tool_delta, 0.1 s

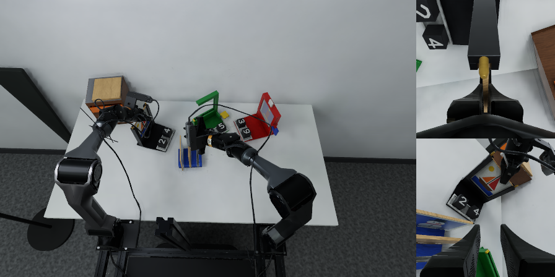R -71 798 451, -72 50 48, -5 -73 68, 26. L -275 850 572, 18 81 56, -95 0 31, 5. Camera 1001, 1 88 47, 100 -1 0

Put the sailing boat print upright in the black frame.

R500500500500500500501 L501500502500500500521
